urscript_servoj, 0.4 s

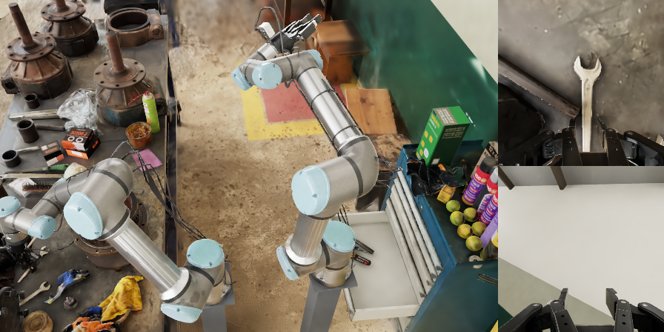R joints 105 -97 84 -50 155 -88, 485 -206 1403, 42 -83 37, -87 -25 43, 56. L joints 150 -56 95 -130 -80 -88, 170 864 680, -15 9 -98, -53 -85 0, 34. Camera -790 202 2138, 67 -10 -73, -15 -99 0
servoj([1.8308, -1.6938, 1.4664, -0.8676, 2.7044, -1.5273]) # right
rq_move(92) # right
servoj([2.6102, -0.9794, 1.6664, -2.2634, -1.3966, -1.5363]) # left
rq_move(155) # left

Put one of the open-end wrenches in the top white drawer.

rq_move(91) # right
rq_move(255) # left
